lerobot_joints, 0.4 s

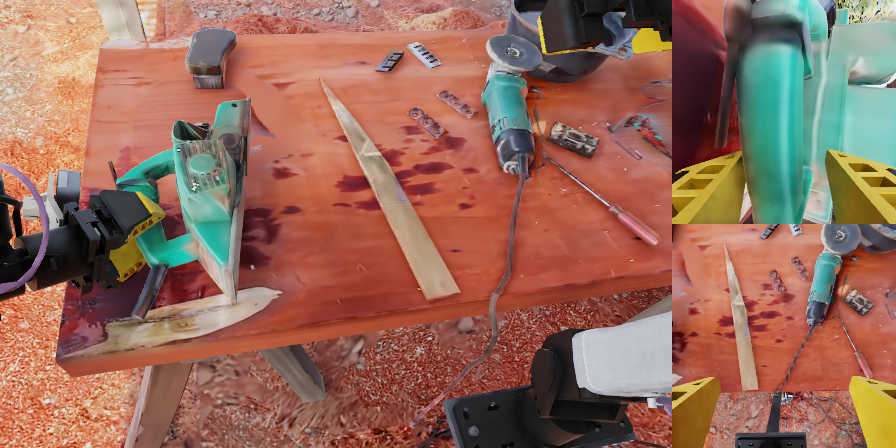R joints -13 76 98 -82 -7 -11, 275 -357 313, 50 0 -87, -1 -100 0, 93. L joints -19 88 15 45 38 -68, 274 113 75, 48 -80 -36, 12 -35 93, 52. Camera -81 2 556, 56 -19 -80, -19 -98 10
{"right_j1.pos": -13.5, "right_j2.pos": 76.0, "right_j3.pos": 97.6, "right_j4.pos": -82.4, "right_j5.pos": -6.6, "right_j6.pos": -11.2, "right_grip.pos": 100, "left_j1.pos": -18.5, "left_j2.pos": 87.6, "left_j3.pos": 15.2, "left_j4.pos": 45.4, "left_j5.pos": 37.6, "left_j6.pos": -68.1, "left_grip.pos": 56}

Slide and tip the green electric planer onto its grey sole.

{"right_j1.pos": -13.5, "right_j2.pos": 76.0, "right_j3.pos": 97.6, "right_j4.pos": -82.4, "right_j5.pos": -6.6, "right_j6.pos": -11.2, "right_grip.pos": 100, "left_j1.pos": -18.2, "left_j2.pos": 86.9, "left_j3.pos": 15.1, "left_j4.pos": 49.1, "left_j5.pos": 36.3, "left_j6.pos": -67.7, "left_grip.pos": 56}
